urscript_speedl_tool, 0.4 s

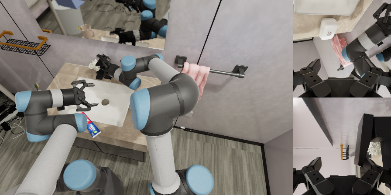R -281 724 743, -79 1 61, 1 100 -1, 85. L -244 663 455, 73 50 46, -22 -47 86, 85. Camera 945, 1 83 55, 100 -1 0

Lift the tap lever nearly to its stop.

speedl(in_tool([0.000, -0.008, 0.000, 0.00, 0.00, 0.00]), a=5) # right
rq_move(0) # right
speedl(in_tool([0.000, 0.000, 0.000, 0.00, 0.00, 0.00]), a=5) # left
rq_move(0) # left
